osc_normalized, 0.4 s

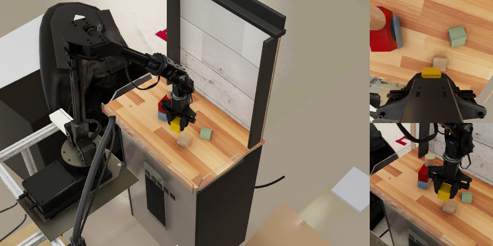R 248 -51 74, -3 0 -100, 27 -96 -1, 29. Camera -314 -683 980, 46 50 -73, 73 -68 0

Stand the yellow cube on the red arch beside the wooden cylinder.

[0.106, 0.416, 0.096, 0.012, 0.006, -0.028, 0.36]
